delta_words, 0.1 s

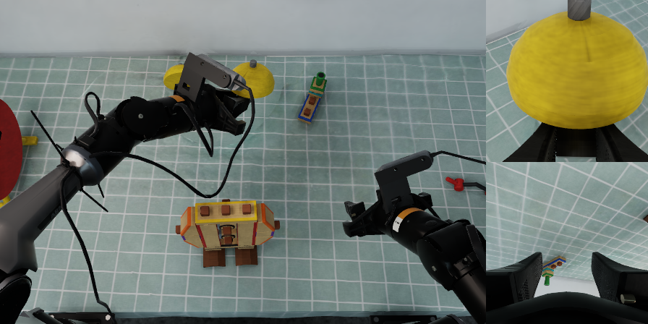R 211 700 231, -20 82 54, -94 0 -35, 54. L -13 626 388, 64 57 52, 73 -21 -65, 22. Camera 852, 0 92 40, 100 0 0

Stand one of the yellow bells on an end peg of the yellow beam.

R right 0 open 1 L right 19 up 37 near 41 tipaway 3 cw 11 tipleft 2 close 22
